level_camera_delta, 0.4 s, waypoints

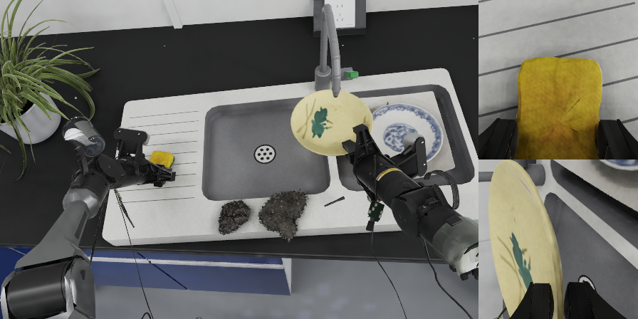R 111 694 394, -31 52 80, 20 86 -48, 5. L -324 775 431, 15 85 50, 96 -1 -27, 45. Camera 855, -14 86 49, 99 16 0

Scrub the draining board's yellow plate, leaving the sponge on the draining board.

R504505500498501500495 L490520503501500504525
